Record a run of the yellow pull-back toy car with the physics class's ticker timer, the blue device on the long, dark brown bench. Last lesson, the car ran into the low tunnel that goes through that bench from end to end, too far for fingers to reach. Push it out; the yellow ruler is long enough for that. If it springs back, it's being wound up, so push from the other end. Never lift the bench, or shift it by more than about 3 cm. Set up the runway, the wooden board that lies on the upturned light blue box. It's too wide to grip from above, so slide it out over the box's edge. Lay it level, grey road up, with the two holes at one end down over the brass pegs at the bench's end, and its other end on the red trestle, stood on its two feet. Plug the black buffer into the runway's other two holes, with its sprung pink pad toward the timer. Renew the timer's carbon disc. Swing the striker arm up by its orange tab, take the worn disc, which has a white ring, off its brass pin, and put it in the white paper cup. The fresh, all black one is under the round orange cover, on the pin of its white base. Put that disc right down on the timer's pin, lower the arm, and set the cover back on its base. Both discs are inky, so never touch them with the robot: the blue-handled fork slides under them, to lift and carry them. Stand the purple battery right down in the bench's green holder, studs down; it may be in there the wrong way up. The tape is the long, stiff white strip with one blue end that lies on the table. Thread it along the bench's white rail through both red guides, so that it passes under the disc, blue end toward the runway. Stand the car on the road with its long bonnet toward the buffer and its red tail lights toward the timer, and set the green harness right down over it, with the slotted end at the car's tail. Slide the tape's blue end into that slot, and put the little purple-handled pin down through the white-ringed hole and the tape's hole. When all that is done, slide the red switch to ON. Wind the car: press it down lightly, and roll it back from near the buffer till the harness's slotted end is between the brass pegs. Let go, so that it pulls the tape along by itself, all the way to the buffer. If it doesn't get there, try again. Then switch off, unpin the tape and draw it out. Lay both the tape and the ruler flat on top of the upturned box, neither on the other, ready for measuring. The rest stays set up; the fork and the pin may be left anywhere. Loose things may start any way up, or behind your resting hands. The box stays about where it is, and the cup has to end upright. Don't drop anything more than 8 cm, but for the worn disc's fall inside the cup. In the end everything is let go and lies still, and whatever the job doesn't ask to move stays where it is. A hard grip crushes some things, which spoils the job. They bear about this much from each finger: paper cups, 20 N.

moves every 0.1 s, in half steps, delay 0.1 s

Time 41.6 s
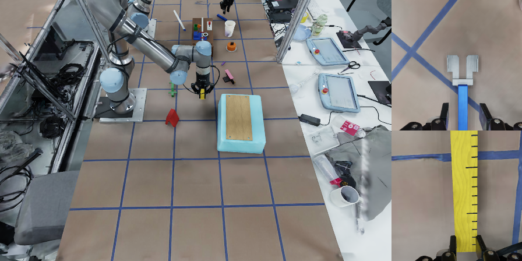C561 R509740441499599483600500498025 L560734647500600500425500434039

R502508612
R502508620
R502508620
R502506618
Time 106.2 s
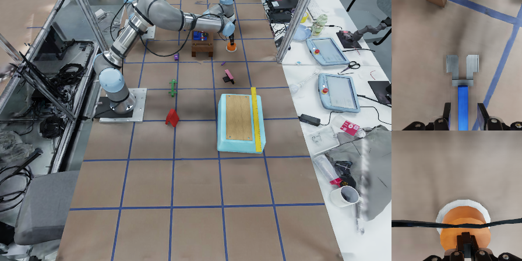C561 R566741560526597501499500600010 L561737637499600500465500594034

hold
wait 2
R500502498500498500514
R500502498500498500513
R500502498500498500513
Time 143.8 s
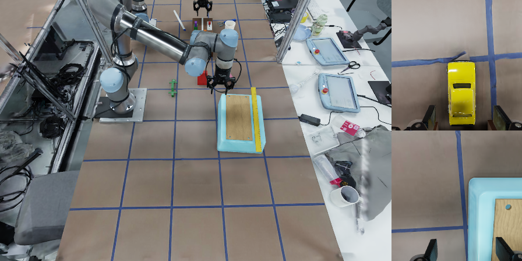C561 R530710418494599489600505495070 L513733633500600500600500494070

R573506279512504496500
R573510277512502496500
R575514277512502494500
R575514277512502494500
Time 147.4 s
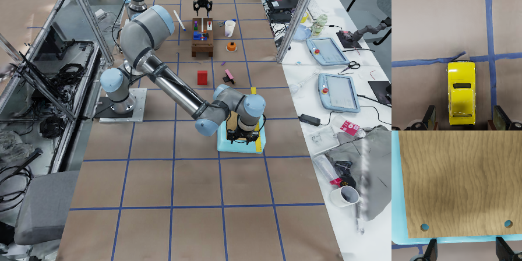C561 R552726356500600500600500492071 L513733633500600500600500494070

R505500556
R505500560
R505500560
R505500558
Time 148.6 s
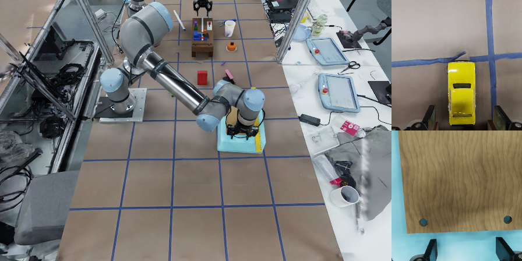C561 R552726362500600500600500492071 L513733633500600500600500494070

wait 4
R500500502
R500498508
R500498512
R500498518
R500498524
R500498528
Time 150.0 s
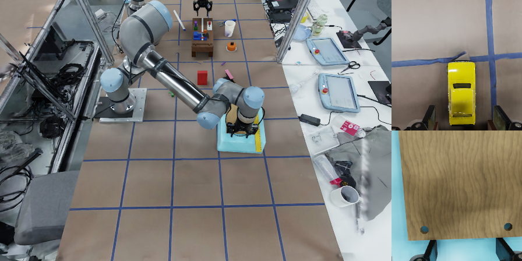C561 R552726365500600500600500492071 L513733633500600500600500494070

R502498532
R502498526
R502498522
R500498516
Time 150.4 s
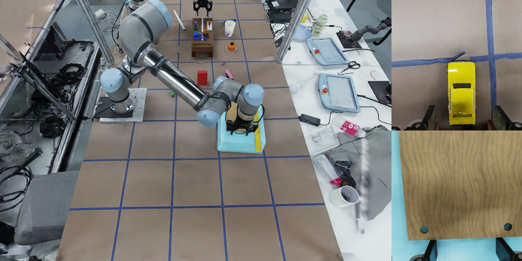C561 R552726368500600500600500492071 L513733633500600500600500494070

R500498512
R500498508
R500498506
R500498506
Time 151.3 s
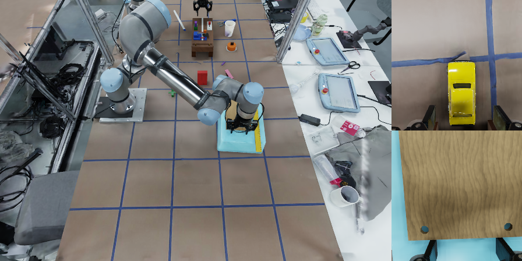C561 R552725370500600500600500492071 L513733633500600500600500494070

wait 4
R500496498
R500494496
R500482494
R498468494
R486452508498498510462
R476438524496496520462
R453434561493490540462
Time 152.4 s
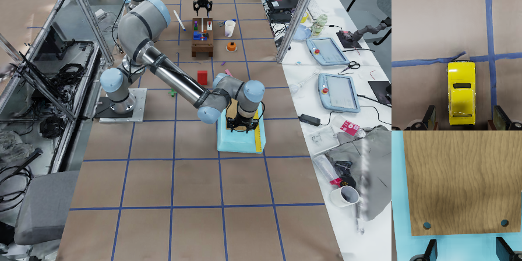C561 R552722370499600500600501492071 L513733633500600500600500494070

R437434595489486556490
R418446631483476574472
R406458655477470586486
R405472671469460594500
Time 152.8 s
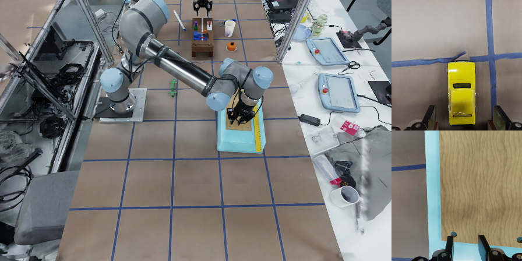C561 R545715380478598495598522497033 L513733633500600500600500494070

R409480677463452599500
R423482675457442597500
R437480671453436593500
R458478663449428587500
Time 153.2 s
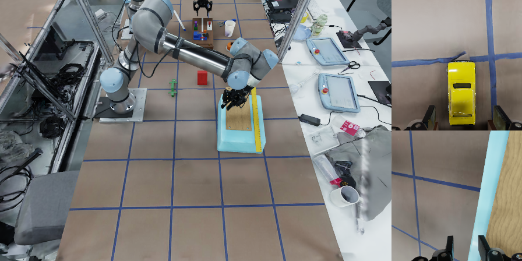C561 R534712402445580476581558508032 L513733633500600500600500494070

R478476658447424581500
R502474656447416575500
R520474656447412571500
R540482651449406565500
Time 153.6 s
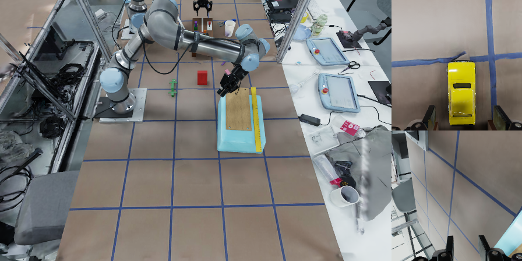C561 R530709421434549443552584513032 L513733633500600500600500494070

R556492647451404561500
R568512629455402557500
R578532613459402553500
R575556585467412546500
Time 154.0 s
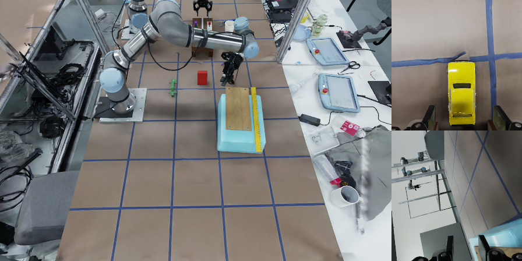C561 R536707438454519413523597509032 L513733633500600500600500494070

R569574561475422540500
R553580539482442530500
R538580523488458522500
R522568514494474514500
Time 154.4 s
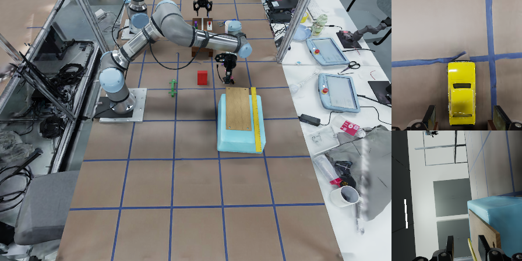C561 R544714446483503401505600502032 L513733633500600500600500494070

R512556508496484508500
R506538504498492506500
R504526502
R502516500
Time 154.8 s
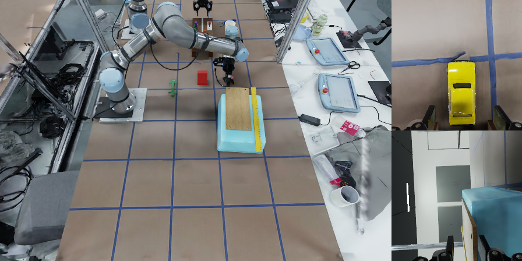C561 R546720447491500400501600500032 L513733633500600500600500494070

R500510500
R500508500
R500506500
R500506500
R500504500
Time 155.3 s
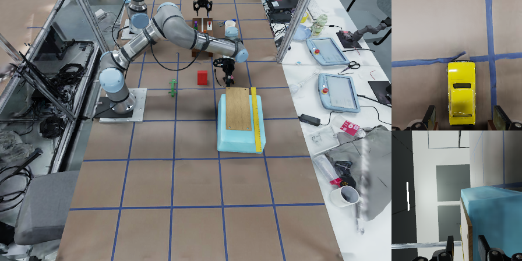C561 R546722447492500400500600500032 L513733633500600500600500494070

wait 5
R500500496
R500500490
R498502476
R497502464
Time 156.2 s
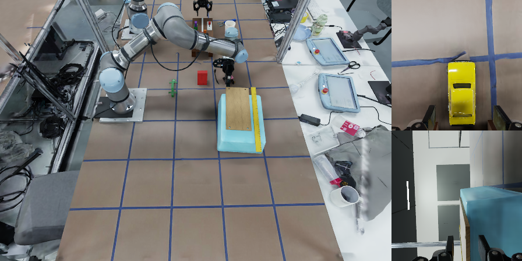C561 R546723447492500400499600500032 L513733633500600500600500494070

R497502452
R497500444
R497500448
R497498454
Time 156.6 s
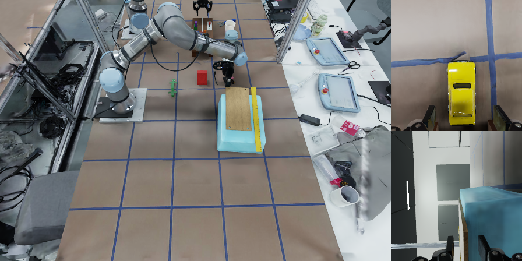C561 R546723442492500400499600500032 L513733633500600500600500494070

R498498466
R498496474
R500496484
R500496490
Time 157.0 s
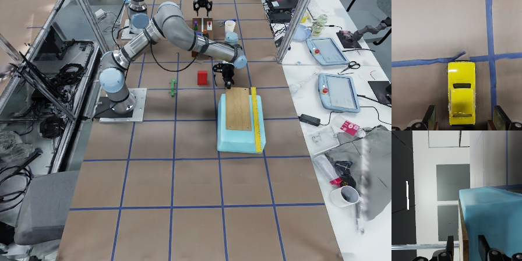C561 R545724438492500400499600500032 L513733633500600500600500494070

R500496494500500498468
R500496496500500498468
R500496496500500498468
R500496496
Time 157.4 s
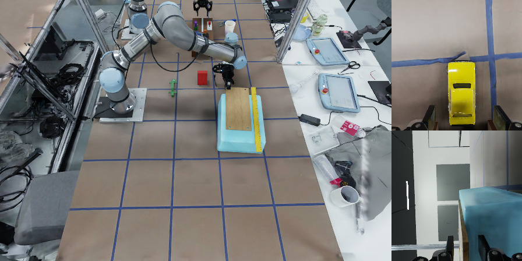C561 R545724437492500400499600500027 L513733633500600500600500494070

R502496498500500498478
R500498498500500498492
R500498500500500498493
R500498500500500500493
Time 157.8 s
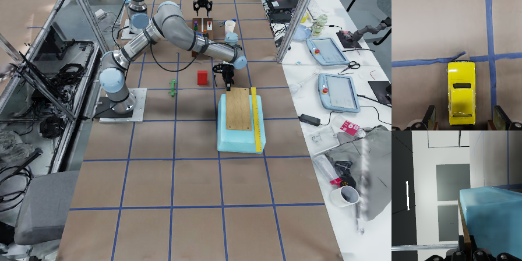C561 R545723437492500400500600500007 L513733633500600500600500494070

R500500500500500500493
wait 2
R500498502
R500494502
R500482502
R500472502
R500464500
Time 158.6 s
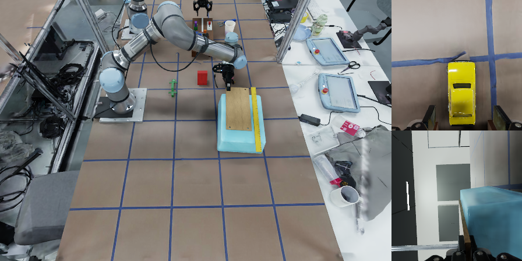C561 R545723437492500400500600500007 L513733633500600500600500494070

R500458500
R500462500
R500466502
R500476502
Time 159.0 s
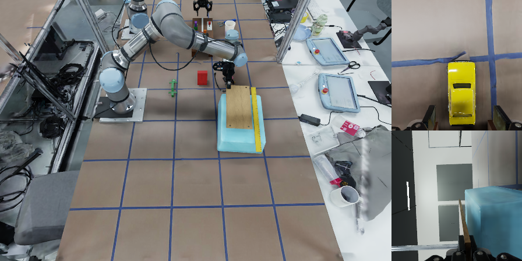C561 R545718437492500400500600500007 L513733633500600500600500494070

R500484502
R500492502
R500496502
hold
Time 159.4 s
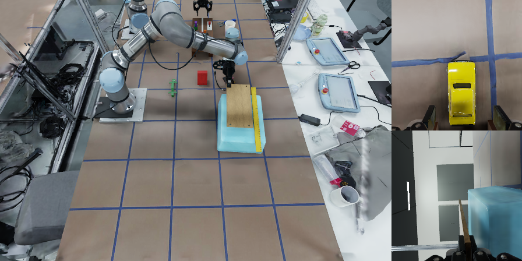C561 R545716437492500400500600500007 L513733633500600500600500494070

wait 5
R500494500502500500493
R498488502506500500493
R494470504512500500493
R488454508520500500493
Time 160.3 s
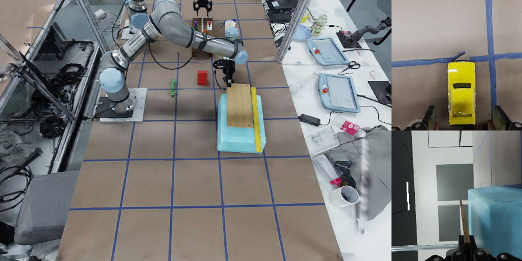C561 R545715437492501400500600501007 L513733633500600500600500494070

R482426514530500498493
R478404518540500497493
R472380524552498495493
R466364528560498495493
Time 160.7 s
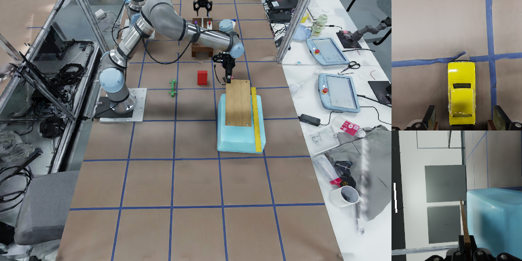C561 R543707438492512401501599512007 L513733633500600500600500494070

R462348533570496495493
R459338537576496493493
R457334543584496493493
R455334545588496493493
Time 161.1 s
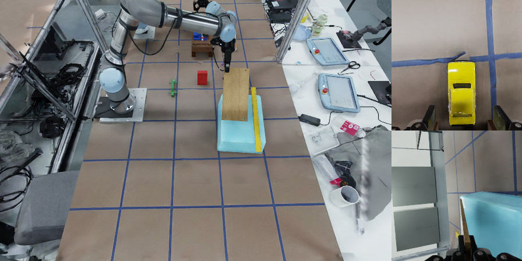C561 R539690442492538408503592538007 L513733633500600500600500494070

R453340547592496493493
R453346549594494493493
R451360551596496491493
R451372551596496491493
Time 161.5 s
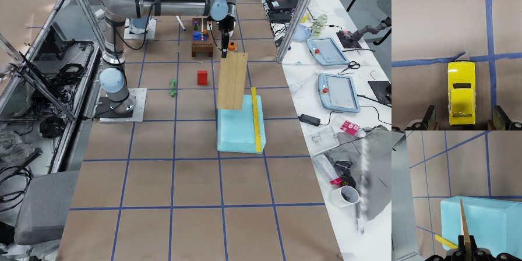C561 R533671448494570428505572569007 L513733633500600500600500494070

R451390551596496491493
R451406553594496493493
R453428553594496493493
R453444553594496493493
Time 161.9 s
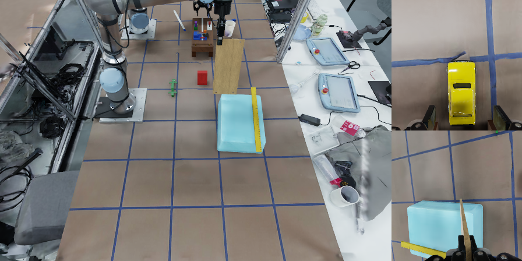C561 R527657454497592461506539592007 L513733633500600500600500494070

R451466553594498493493
R451486553596498493493
R451510551596498493493
R453528551596498493493
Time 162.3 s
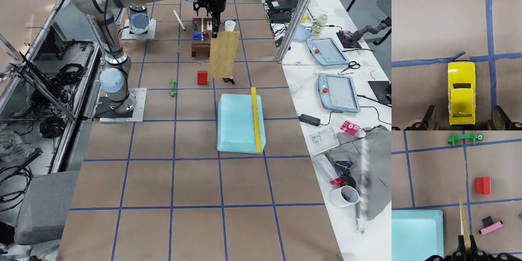C561 R521653460500600500505500600007 L513733633500600500600500494070

R453552551596498495493
R453568551596498495493
R453590551596500495493
R453606549596500495493
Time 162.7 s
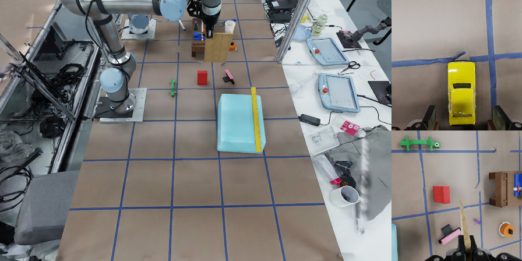C561 R515658466501592539503461592007 L513733633500600500600500494070

R453626549594500495493
R453640547594500495493
R453654545594500495493
R453664545592502497493
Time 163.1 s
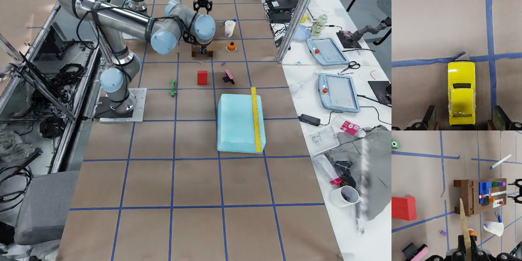C561 R509673473502570572501428570007 L513733633500600500600500494070

R455668541588502497493
R457668539584502497493
R461660535576502499493
R464652533568502499493
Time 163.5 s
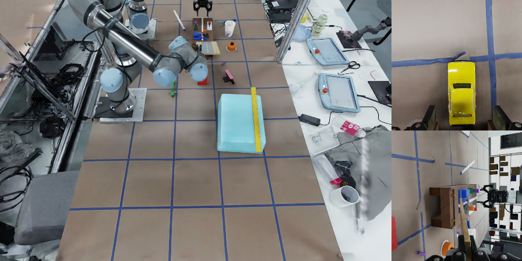C561 R503693478502539592500408539007 L513733633500600500600500494070

R468638528560502499493
R470626524552502499493
R476604520544502499493
R480588516536502499493
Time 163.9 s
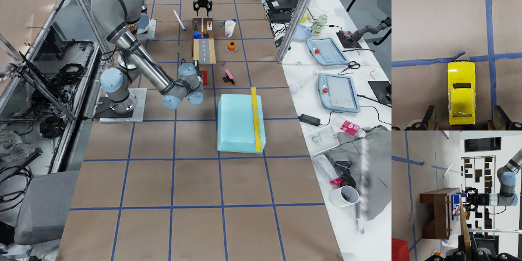C561 R499710481502514599499401514007 L513733633500600500600500494070

R486562510526502502493
R490542506516502502493
R494524502510500502493
R496514500
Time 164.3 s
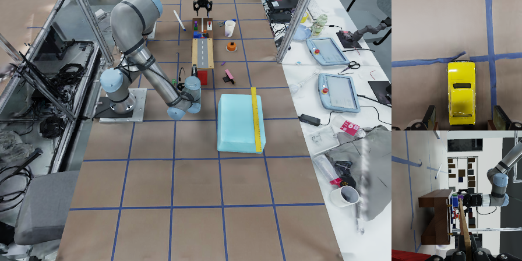C561 R497718483502502600499400502007 L513733633500600500600500494070

R498508500
R500504500
hold
hold
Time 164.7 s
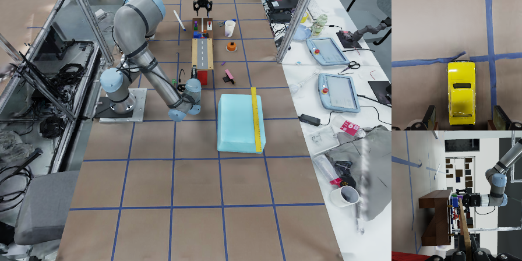C561 R497719483502500600499400500007 L513733633500600500600500494070

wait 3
R500502500
R500504500
R498508498
R498514496
R498518496500502500493
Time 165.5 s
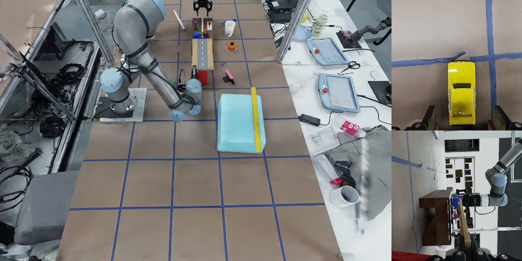C561 R497720483502500600500400500007 L513733633500600500600500494070

R498520496
R498520496
R498518496
R500512496
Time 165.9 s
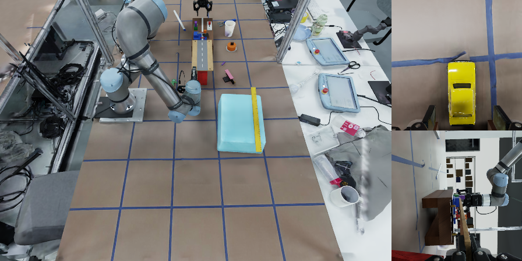C561 R497722483503500600499400500007 L513733633500600500600500494070

R500508498
R500504498
hold
hold
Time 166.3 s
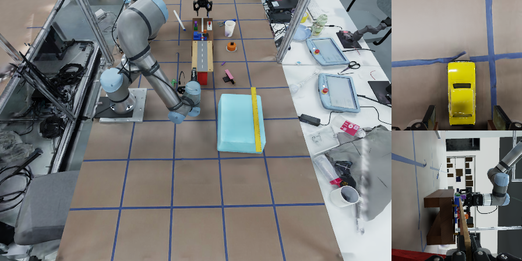C561 R497723482503500600500400500007 L513733633500600500600500494070

hold
R500502500
hold
R500504500
R500506500
R500510500
R500512500
R500514500
R500514500
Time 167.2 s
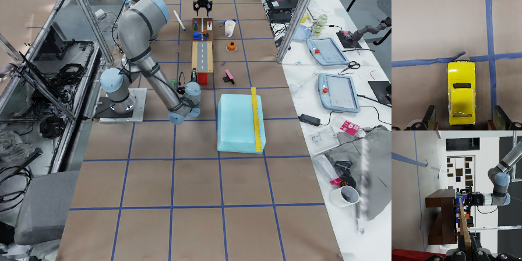C561 R497724482503500600500400500007 L513733633500600500600500494070

R500514500
R500516500
R500514500
R500514500
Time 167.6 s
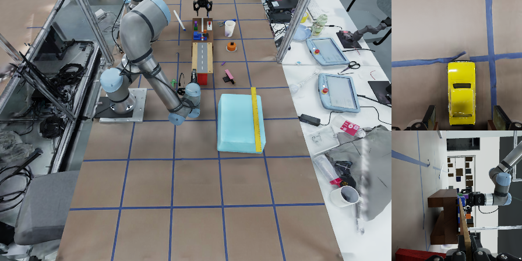C561 R497726482503500600500400500007 L513733633500600500600500494070

R500510500
R500508500
R500506500
hold
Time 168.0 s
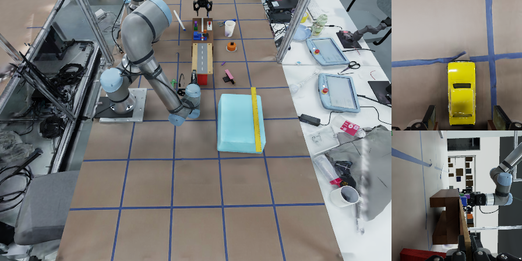C561 R497728482503500600500400500007 L513733633500600500600500494070

hold
hold
hold
hold
R502498500498500500518
